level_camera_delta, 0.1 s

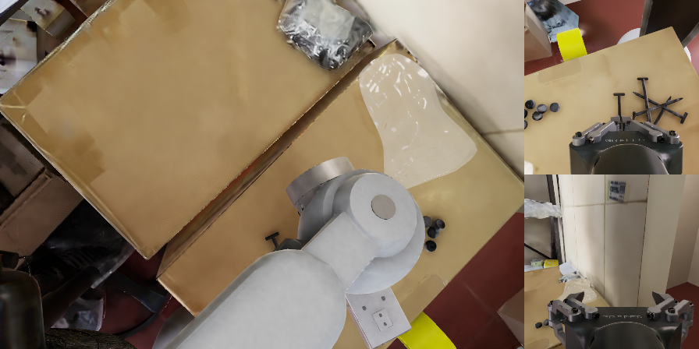R 482 524 -184, -25 25 93, 97 0 26, 102. L 170 670 -176, 18 91 -37, -91 0 -42, 3. Camera 729, 12 99 -6, 99 -12 0

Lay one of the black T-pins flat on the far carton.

L499486499500500500497
